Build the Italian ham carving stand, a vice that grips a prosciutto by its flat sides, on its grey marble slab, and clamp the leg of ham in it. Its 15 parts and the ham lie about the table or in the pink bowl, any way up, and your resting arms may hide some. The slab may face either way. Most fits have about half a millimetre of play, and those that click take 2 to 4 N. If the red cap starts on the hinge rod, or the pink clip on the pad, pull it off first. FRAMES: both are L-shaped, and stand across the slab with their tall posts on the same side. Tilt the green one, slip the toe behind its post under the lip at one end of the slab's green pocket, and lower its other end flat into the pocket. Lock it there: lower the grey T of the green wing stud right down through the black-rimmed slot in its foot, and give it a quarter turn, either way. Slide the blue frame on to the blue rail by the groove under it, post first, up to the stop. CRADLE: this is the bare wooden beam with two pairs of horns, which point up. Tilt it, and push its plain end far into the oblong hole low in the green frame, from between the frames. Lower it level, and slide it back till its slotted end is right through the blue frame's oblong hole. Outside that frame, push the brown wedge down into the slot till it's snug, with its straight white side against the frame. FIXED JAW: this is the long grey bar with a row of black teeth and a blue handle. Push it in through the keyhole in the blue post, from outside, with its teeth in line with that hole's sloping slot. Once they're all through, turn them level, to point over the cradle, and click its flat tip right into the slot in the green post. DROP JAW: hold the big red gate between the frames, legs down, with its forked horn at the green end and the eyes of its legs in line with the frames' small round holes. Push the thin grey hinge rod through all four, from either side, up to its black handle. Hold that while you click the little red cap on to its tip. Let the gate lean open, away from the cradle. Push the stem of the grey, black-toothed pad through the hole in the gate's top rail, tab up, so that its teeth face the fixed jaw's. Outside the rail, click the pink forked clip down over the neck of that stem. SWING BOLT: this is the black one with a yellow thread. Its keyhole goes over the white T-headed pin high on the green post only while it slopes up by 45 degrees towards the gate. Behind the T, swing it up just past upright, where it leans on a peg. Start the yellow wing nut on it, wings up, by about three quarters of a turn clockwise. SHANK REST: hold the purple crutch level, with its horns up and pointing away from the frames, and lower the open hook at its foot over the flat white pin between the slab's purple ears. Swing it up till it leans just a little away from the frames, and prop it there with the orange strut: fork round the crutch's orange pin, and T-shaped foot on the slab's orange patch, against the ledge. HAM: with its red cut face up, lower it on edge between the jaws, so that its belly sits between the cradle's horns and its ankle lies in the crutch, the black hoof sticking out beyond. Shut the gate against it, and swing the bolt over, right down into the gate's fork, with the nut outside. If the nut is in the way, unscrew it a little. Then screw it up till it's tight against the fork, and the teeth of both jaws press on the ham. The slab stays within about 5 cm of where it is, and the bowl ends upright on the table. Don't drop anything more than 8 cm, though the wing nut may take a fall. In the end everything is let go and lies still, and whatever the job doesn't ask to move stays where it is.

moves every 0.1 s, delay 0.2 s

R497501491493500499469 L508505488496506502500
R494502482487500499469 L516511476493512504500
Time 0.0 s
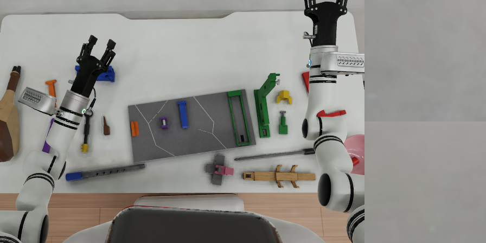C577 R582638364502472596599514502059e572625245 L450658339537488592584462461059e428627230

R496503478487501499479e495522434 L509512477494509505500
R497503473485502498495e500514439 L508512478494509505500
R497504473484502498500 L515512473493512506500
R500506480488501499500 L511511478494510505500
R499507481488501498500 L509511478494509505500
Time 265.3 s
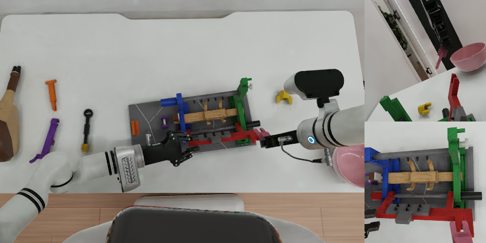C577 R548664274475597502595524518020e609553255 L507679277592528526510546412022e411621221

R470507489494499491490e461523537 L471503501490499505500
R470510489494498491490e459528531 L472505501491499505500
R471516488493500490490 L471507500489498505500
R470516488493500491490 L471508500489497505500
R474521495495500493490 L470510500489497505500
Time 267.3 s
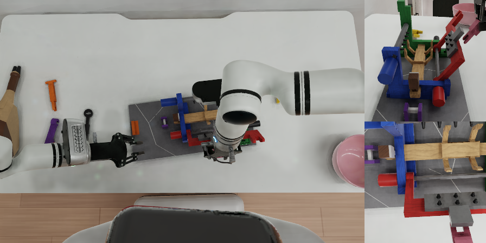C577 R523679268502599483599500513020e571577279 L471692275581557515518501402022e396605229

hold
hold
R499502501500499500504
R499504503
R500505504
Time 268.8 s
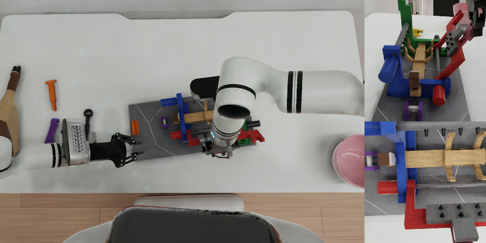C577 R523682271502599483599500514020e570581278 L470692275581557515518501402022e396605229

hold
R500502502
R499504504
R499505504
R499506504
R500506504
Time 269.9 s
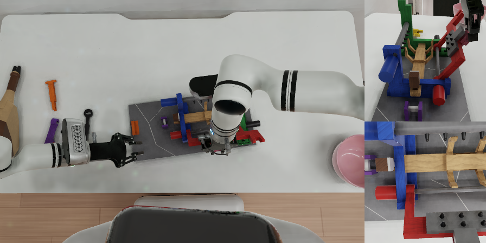C577 R523685273503598482599500514020e569583278 L470692275581557515518501402022e396605229

R500502503
R500501503
R500501503
R500502503
R500502503
R500501503
R500501503
R500502503
R500502503
R500501503500500501515
R500501503500500501515
R501501501500501500510
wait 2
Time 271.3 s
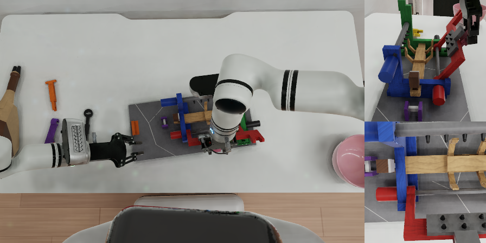C577 R522685273502598482599501514032e569583278 L470692275581557515518501402022e396605229

hold
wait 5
R499485503 L495500500496497502511
R499470505 L490500499492495505511
R499462508 L488500499491495506507
R500475505 L492499500495497504500
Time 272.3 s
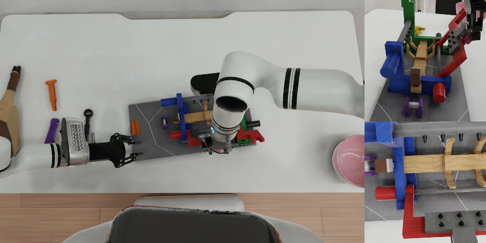C577 R523682273502598482599501514033e569582278 L469693275579559515521496402029e395603229

R500475504 L492499500495496504500
R500468503 L490500499492495505500
R499461505 L488500500492495506500
R500474504 L492499501496497504500
R500489502 L490499499494495506500
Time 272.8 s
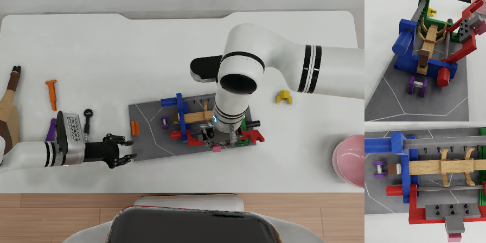C577 R522667275502598482599501514033e571573279 L464693275573568513531485406032e391596232

R500498500 L485500497489491508500
L481498500489490510500
L480498501489489510500
L481498501490489510500
L481498501490489510500
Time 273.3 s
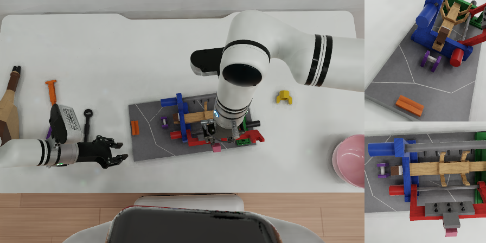C577 R522662276502598482599501514033e571569279 L456693273561578510548473416032e389586237

L483497502491489510500
L483497503492488510500e505479514
L483497502492488510500e506481513
L482498500493490510500
L483498500493488510500
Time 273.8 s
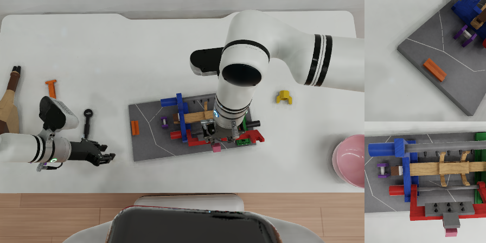C577 R522662276502598482599500514033e571569279 L447693272545589506571469437032e391573246

L483498501494488510500
L482499499494489511500
L482499498494489511500
L483498498495489511500
L482498498495488511500
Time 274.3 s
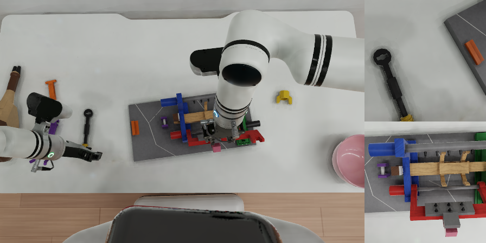C577 R522662276502598482599500514033e571569279 L437692272526596502590476463032e393567251

L490499499498495506500
L492500499498495505500
L491500497497491507500e498507497
L490499498498492507500e497509496
L496501496499497503500
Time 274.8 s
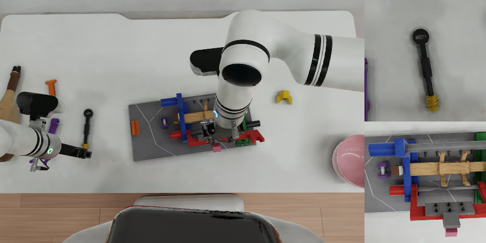C577 R522662276502598482599500514033e571569279 L429692272512599499598488483032e395566253

L495501495498497503500
L496500498498495504500
L495500499498495504500e496512495
L495500499499495504500e494515492
L493502496498493504500
